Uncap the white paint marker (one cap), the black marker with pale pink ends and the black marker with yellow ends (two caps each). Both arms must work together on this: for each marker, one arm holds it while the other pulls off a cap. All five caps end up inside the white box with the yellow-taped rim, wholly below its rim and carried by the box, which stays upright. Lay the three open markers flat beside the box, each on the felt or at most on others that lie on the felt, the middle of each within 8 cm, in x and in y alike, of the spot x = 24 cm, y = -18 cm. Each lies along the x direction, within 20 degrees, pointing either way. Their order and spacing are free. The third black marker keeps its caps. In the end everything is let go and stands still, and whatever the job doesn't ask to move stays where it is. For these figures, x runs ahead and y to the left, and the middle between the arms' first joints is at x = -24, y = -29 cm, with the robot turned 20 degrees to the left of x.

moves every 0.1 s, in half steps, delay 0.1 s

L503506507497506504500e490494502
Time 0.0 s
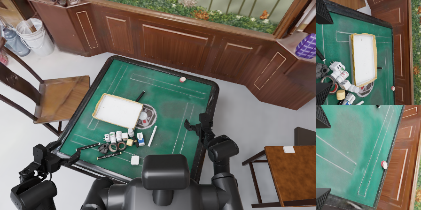C561 R564775382483561577598500521108e589764264 L401741328531559575592501461108e411744220

L513526518489522517500e464476511
L528558528479542531500e434454522
L545594527467560542500e416436536
L551628508457572546500e409424551
L550646479449576547500e418422561
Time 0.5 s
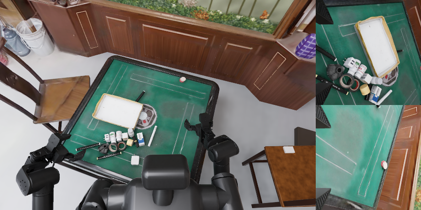C561 R564775382483561577598500521108e589764264 L407754334534579551571514431108e399734226

L533644452449572545500e434430563
L519620442456560536500e454446554
L507578453470538522500e475466535
L502532476487514508500e490486513
L499508494
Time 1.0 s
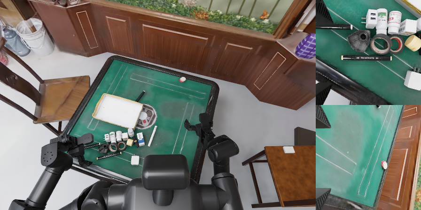C561 R564775382483561577598500521108e589764264 L412781324520598506525501403108e385720238

hold
hold
hold
R489498504505490491460 L506510499500500500460
R477498507513482484460 L512518498500500500460
R471504504513478480460 L517522496500502500460
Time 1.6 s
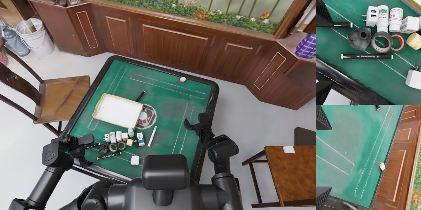C561 R563773383483559579597496525097e593763264 L413783324520598505525500403096e385720239

R469508502511478479460 L517524496500502500460
R471506504513478480468 L515526496500500500460
R469506503513476480478e568462504 L515526496500500500470e495490505
R471508502511476477489e563462511 L512526498500500500483e495490505
R473506504513478478500 L509526495498500500494
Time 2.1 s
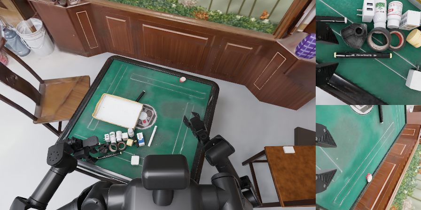C561 R556773385477552582588474541042e610755263 L416789324520598506525501403036e385719239

R469502505513478480500 L507528497
R471504504513478480500 L504528499
R473500508515478480500 L504526499
R471504506513478480500 L504524499
R471504506513478480500 L502520500
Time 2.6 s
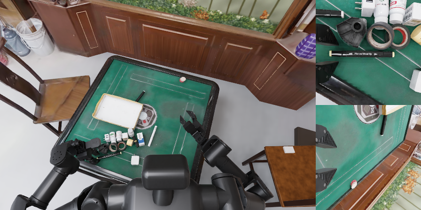C561 R549773387469546584572453552041e620747267 L418796323520598505525500403032e384719240

R471502508513478480500 L502518500
R473502508513478478500 L502510500500502500467
R473500508515478480500 L502502500500502498467
R473502508515478480500 L500500500500500498478
R473504508513478480500 L498500500500498500486
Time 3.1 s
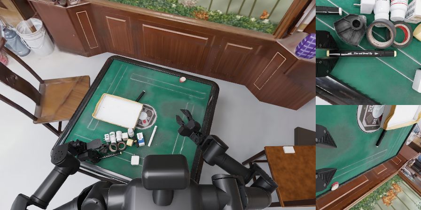C561 R541773389461541583550434556041e626741274 L418799323520598505524500403015e384719241

R473500508513478480500 L500488500500500500486
R474500508515478480500 L500476500500500500486
R473500508515480480500 L500470502
R474502508513480480500 L500470502
R473500508513478480500 L500470502
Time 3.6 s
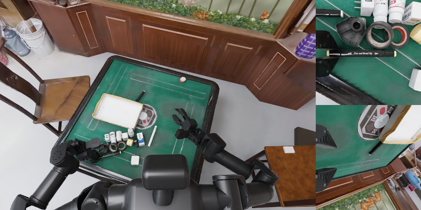C561 R534773391452538579526420554041e627737280 L418795323520598504524499403015e384719240

R476500511515478480500 L500470502
R474500510515478480500 L500472502
R474500510515480480500 L500472500
R474498510515480480500 L500470500
R472498510513478480500 L500470502
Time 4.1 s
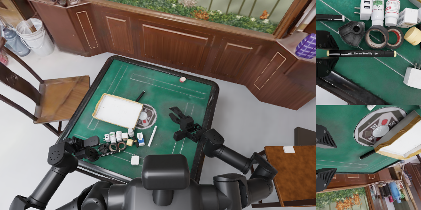C561 R527773393444537574500411545041e627735286 L418787323520598504524499403015e384719240

R474498510515478480500 L502470502
R474496512515480480500 L502470502
R472498510513480480500 L502470502
R472494510515478482500 L502470502
R474496512515478482500 L502470500
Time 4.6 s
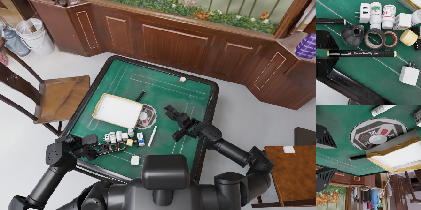C561 R520772395437539567475408531041e625733293 L418780323520598504524499403015e384718240

R476496513515480480500 L500470500e494480501
R485494508510488489500 L500480502e492478501
R487494506507490491500 L498484502
R483496506510486487500 L502482500
R483490508510486487500 L502480500
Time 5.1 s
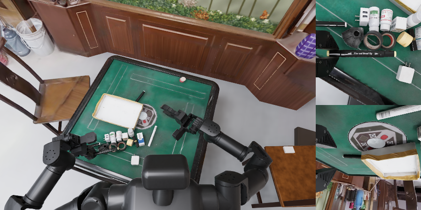C561 R515772397433541561460410516041e622731298 L418775323520598505525500403015e383715240

R487484506510484485500 L502476500
R485478506515480482500 L502472500e494480501
R484474510517480480500 L502470502e493476503
R485474508515480480500 L498472502
R485472508515480480500 L500472500
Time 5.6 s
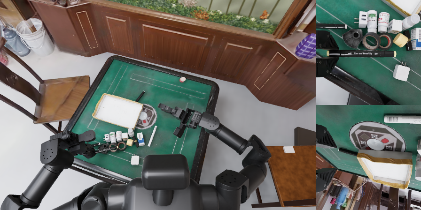C561 R511768397430546555445417498041e620728305 L418768323520598505524500403015e382712241

R485472508515480480500 L500470500
R491482507510488489500 L500480502
R497492506 L502492502e498488500
Le498488500
hold
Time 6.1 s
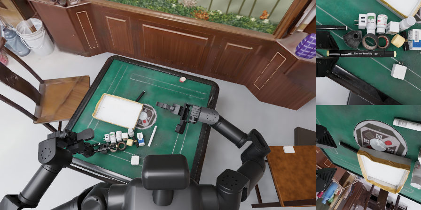C561 R509763399429548551437424485041e619724310 L418764323520598505524500403015e382711241

hold
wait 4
L502502502e500502500
L507504509503498494490e502506500
L514508516504494488490e502512502
L519510525503490482490e503520505
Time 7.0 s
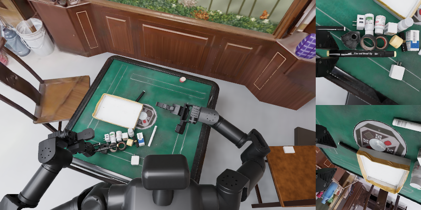C561 R509764399429548551437424485041e619724310 L419764325523597506525500403015e382711242

L525512534505488479490e504526511
L532514543506486475490e506530511
L539516550507482469490e508534517
L544514559507480467490e509538520
L549512564505480464490e510540528
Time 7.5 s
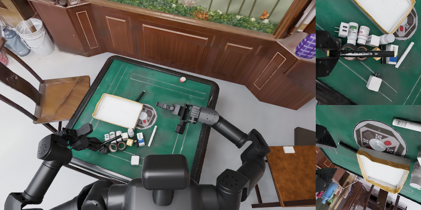C561 R509764399429549551437424485041e619724310 L428768335544589515537498407015e383718245

L554508571504480462490e511542536
L558506575502478462490e512542540
L561504578499478464490e513538546
L563502580497478463490e514536553
L565500580495478465490e516532557
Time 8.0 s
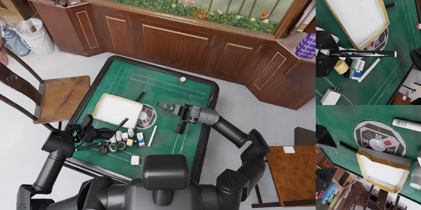C561 R509764399429549551437424485041e619724310 L444769354567569528552484416015e386728255

L565502578492478471490e515526563
L567502577488480474490e516520567
L566500573485484476490e518514571
L563502568485484480490e518508571
L559504563484484485490e516500571
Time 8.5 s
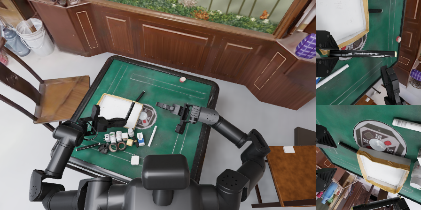C561 R509764399429548551437424485041e619724310 L461769374576554536560462430015e389733272

L554506557481488491490e516492571
L547506553481490495490e516486571
L537508548482488499490e515482565
L530510541484490502490e514478557
L523510536483492504490e512474552
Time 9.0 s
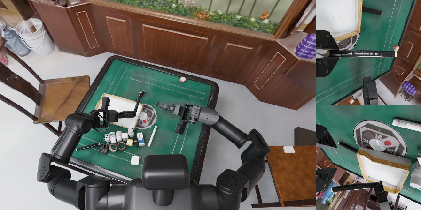C561 R509764399429548551437424485041e619724310 L473771387575555536565447446015e393730288

L513510532485490508490e511472548
L506506527487490508490e510472542
L503506523489494508490e509474536
L499506520491494509490e507476531
L498502516493494507490e507480523
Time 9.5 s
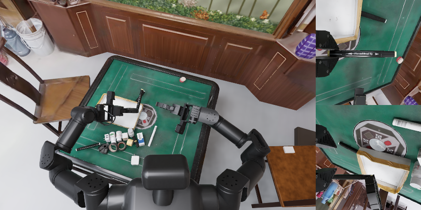C561 R509764399429548551437424485041e619724310 L476773394569564534572445458015e396724299

L496502512493496505490e504484517
L497500508e504490511
L499500504e501498504
hold
hold
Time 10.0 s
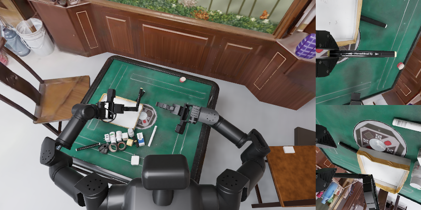C561 R509764399429548551437424485041e617724311 L475773396566568533575446462015e396721302

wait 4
R468500511498500502500e479500521
R396500535e427494566
R341498547e387482594
R363494534502496498500e400474576
R439496517e452482535
R491498509
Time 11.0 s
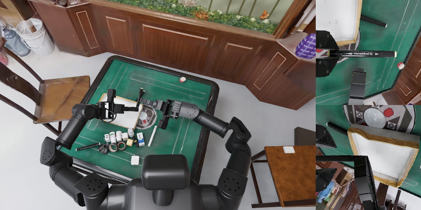C561 R483764406428548550438423485041e601721324 L475773396566567533575445462015e396721302

R504500503
hold
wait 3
R493506507
R484512514
R480514515
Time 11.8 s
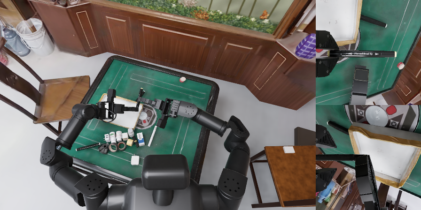C561 R482764407428549550438423485041e598721325 L475773396566567533575445462015e396721302

R478514515
R478514515500500498486
R478516513500500498486
R487510506500500500463
R496504499500500500470
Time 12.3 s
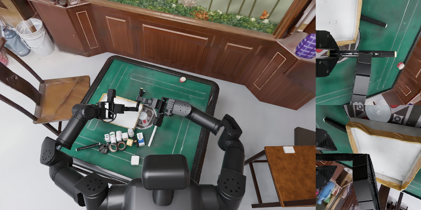C561 R477767411429549551437424485025e592721328 L475773396566567533575445462015e396721302

R500502500500500500481 L497504491
R498500498500500500485 L495508479
R498500500500500500485 L494512471
R501498504500500500485 L495514467
R507498509 L495516465
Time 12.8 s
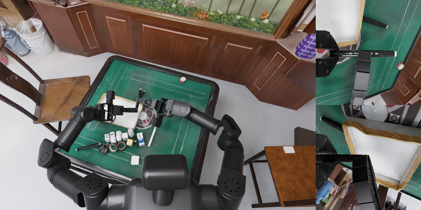C561 R476768409428549549437424485016e591721328 L474774394566567535575446463015e394721299

R510496514 L495520463
R513496518 L490522472497504506490
R507498509 L483516493499502508490
R495502493 L476508511503500509490
R495502493 L478508515503500509490
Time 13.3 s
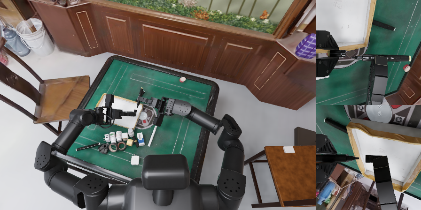C561 R477768412429549551437424485016e592721328 L471777390563569534577448462015e392721296

R497502495 L480510515501500508490
R497502495 L481508517503500509490
L483508518503500509490
L485510516501502510490
L487512518502502510490
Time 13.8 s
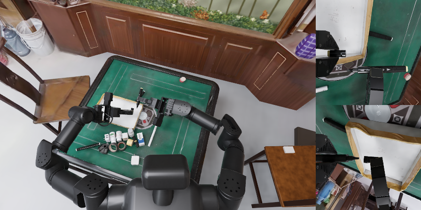C561 R477768411429549550437424485016e591721328 L465780394557574535581456461015e393720298

L489512521502500510490
L491514517502500510490
L491516519502500510490
L491518517502500510490
L494520515502500510490
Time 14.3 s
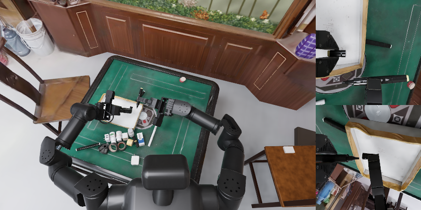C561 R477768411429549550437424485016e591721328 L463784399550578537585465460015e396721302

L498522512501500510490
L501524510501500508490
L501524508
L499526506501500504490
L502518500500500502516
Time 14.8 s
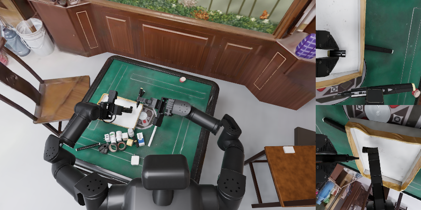C561 R477768411429549550437424485016e591721328 L462790402544581538587472459015e399722305

L502508498500500500516
L500490502500500498513
L500478502499500496505
L501470504499498494500
L501470506499496492500
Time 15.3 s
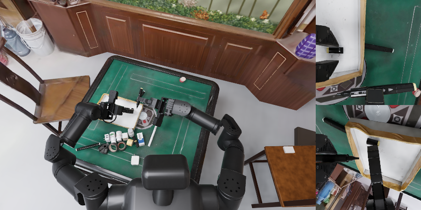C561 R477768411429549550437424485016e591721328 L463789402546580538586470460029e399722305

L501472506499496490511
L501472506499496490511
L501472504498498488508
L503472505498498488500
R501506490 L501472504500496488500
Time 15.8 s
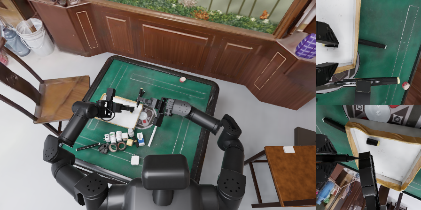C561 R477768411429549550437424485016e592721328 L465782403553576538584461462039e399721305

R505512481496500497490 L504472503500496488500
R509518479495500493490 L504474501498496488500
R509514481497500495490 L504472501498496486500
R508514477497498495490 L502474500498496486500
R508516477497500495490 L504474501498496486500
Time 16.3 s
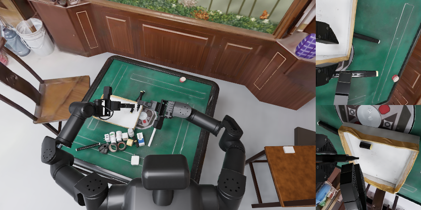C561 R478771406430553548435426486016e593722327 L466775403560570539580450466039e397721303

R506514477497500495490 L504474501498496486500
R506514475495498495490 L504474499498496488500
R506510477495500495490 L505474497498496488500
R506506477497500495490 L505474497500496488500
R502502484 L502484498499498492500
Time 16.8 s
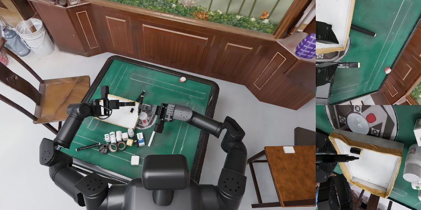C561 R478774399432557545431428488016e596723326 L468769403567563540574440469039e396721302

R503496490 L504488499499498492500
R502492488498500498490 L508482499499498490500
R500492488 L507484497499498494500
R497482491499500496490 L508482499499498494500
R495474493497500495490 L512478500501498494500
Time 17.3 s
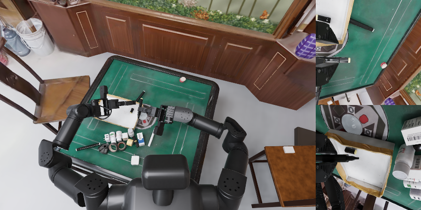C561 R478774395433560544430430489016e597722325 L470765403571558541570435472039e396721301

R491466493497500495490 L514476500501498494500
R491468491497500495490 L514476498499498494500
R490468488497498495490 L514478500499498494500
R491470491497498495490 L516476498499500494500
R494478497 L510486499
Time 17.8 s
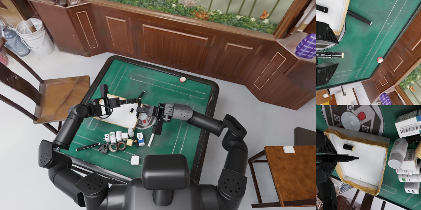C561 R477768392436565541426433491016e596720327 L473759403573554542567431474039e395722300

R498488502 L504494501
R502496502
R502496502
R502496502
hold
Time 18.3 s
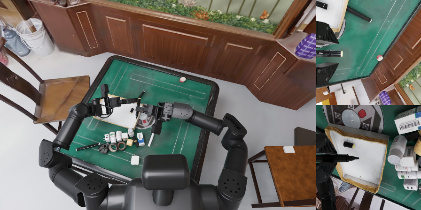C561 R476766391436565540426433491016e596719328 L474758403573554541566430473039e396722301

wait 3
L508504503
L515510506
L519514509
L519516509
L519516511500498500487
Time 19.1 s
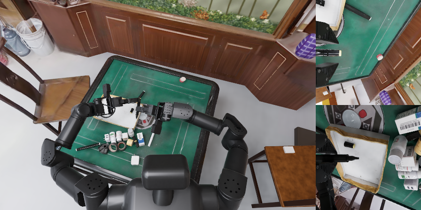C561 R476766391436565540426433491016e596718327 L478760404574553541566430473039e397723302

L519516511500498500487
L510512503500500502464
L502506500500500502470
L501500510500500500481
L503496519500500500485
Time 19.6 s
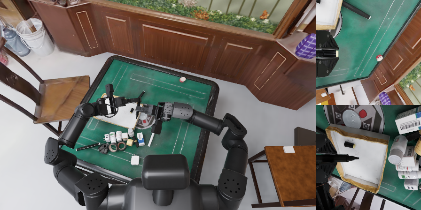C561 R476766392436565540426433491016e596718327 L480762406573554542566430473015e400724304

L502494525500500500485
R495502493 L500490528500498500485
R492502489 L499490534
R490504484 L497488536
R500512486497498495490 L488492525501498504490
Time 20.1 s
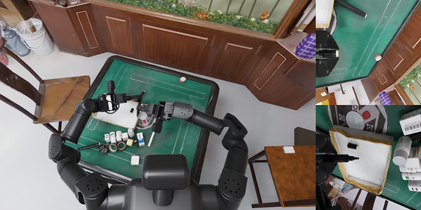C561 R477765393436565541426433491016e596718328 L481760412573554542566430473015e403723309

R518518499495504491490 L489502506501502510490
R522518499495504491490 L484508502500502512490
R524516502495504491490 L482510497500502512490
R526518504495504491490 L481514495500500512490
R526518504495504491490 L481514493501500510490
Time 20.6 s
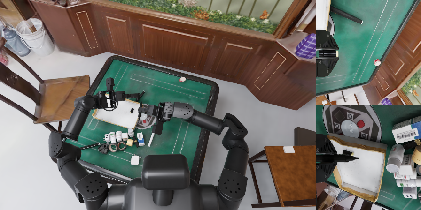C561 R480770391442571539421438495016e596718328 L478761413569559541572436472015e404720311

R528520502494506489490 L485514492501502510490
R526518502494506489490 L485516494501502510490
R526516504495506491490 L485514494501502510490
R528516504495506491490 L483516493501500510490
R528516502494506489490 L485516494501500508490
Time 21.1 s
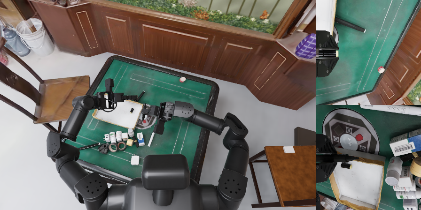C561 R487774390450578537416445502016e597717328 L474765412564565541577443471015e403719310

R526516502496504489490 L485518494501502508490
R524516502496504489490 L485520492499502508490
R526518500494506489490 L487518494499500508490
R526514502494506489490 L486518496501500508490
R526514502494506489490 L487518494501500508490
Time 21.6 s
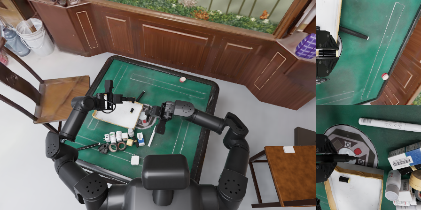C561 R493778389459585534411454508016e597716328 L470769411559569541580449470015e402719309

R524516502496506489490 L487520492499500508490
R524516500496506489490 L487520494499502508490
R525516498494504489490 L487520494501502506490
R524514500493504491490 L486518496501500506490
R526516500494506489490 L487522494499500506490
